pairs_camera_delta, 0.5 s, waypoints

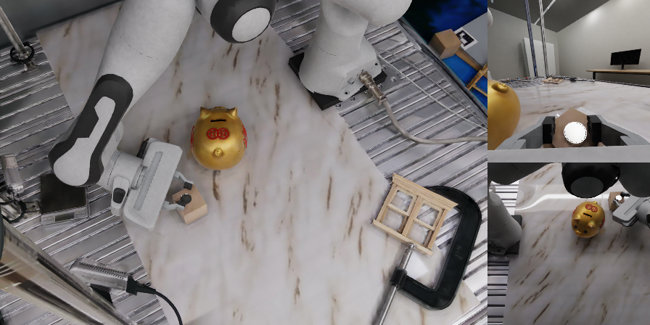R -132 72 978, 93 34 12, -26 87 -42, 36. Camera 985, 4 -44 -90

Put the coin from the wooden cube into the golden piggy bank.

position x=-3 y=+6 z=+4 rotation rx=-0.8 ry=+0.9 rz=+0.6 grip=-1
